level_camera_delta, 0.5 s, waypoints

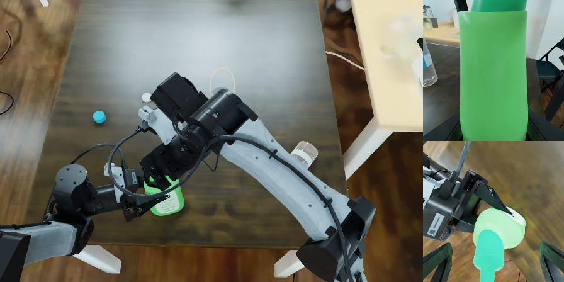R -88 658 274, -47 88 -2, 61 35 71, 89. L -106 748 267, 96 12 27, 28 -5 -96, 40. Camera 883, 1 89 45, 100 -1 0

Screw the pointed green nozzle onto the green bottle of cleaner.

R570436609520503559501 L501500495505500500539
